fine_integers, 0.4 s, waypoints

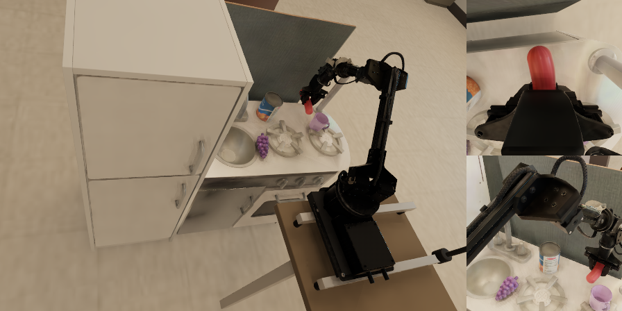R 429 -145 61, 0 1 -100, -9 -100 -1, 25. Camera -195 502 700, 49 -39 -78, -21 -92 32
42880,-14479,6129,-31281,1405,-41,2503

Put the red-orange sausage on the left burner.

34197,-6914,7078,-31322,2344,153,0
